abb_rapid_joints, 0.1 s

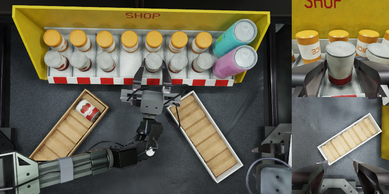R joints -9 -41 42 3 70 -9, 26 -260 216, -1 34 -94, 100 0 -1, 48. L joints 6 43 -5 88 73 -129, 266 -37 128, 98 -10 -18, -10 -100 2, 40. Camera 149 -2 708, 5 -3 -100, 0 -100 3
T_ROB_R: MoveAbsJ [-8.7,-41.3,41.6,2.8,70.5,-8.9], vmax, fine, tool0;
T_ROB_R: g_MoveTo 47.5;
T_ROB_L: MoveAbsJ [5.9,42.6,-4.8,88.2,72.9,-128.8], vmax, fine, tool0;
T_ROB_L: g_MoveTo 39.7;

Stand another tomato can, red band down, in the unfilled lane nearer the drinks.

T_ROB_R: g_MoveTo 46.9;
T_ROB_L: MoveAbsJ [5.9,41.6,-4.8,88.7,73.1,-129.0], vmax, fine, tool0;
T_ROB_L: g_MoveTo 28.1;
